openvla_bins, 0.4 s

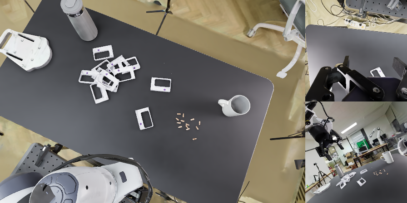R -72 244 604, 20 31 93, -92 -27 29, 87. Camera 964, 0 -20 -98

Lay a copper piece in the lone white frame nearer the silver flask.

140 120 141 132 129 138 127
